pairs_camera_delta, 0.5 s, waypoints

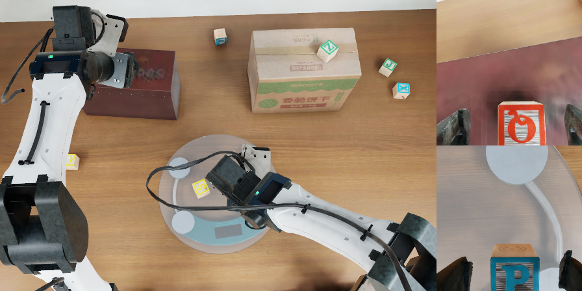R 74 99 864, 2 -1 100, 100 5 -2, 62. L -208 -170 829, 13 -23 96, 97 22 -8, 64. Camera 895, 0 -36 -93

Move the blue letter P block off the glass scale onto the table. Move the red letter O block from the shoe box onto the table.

R: position x=+5 y=+7 z=+4 rotation rx=-0.5 ry=+0.5 rz=-1.3 grip=-4 | L: position x=+0 y=+9 z=+8 rotation rx=-1.3 ry=+0.2 rz=+0.2 grip=-5
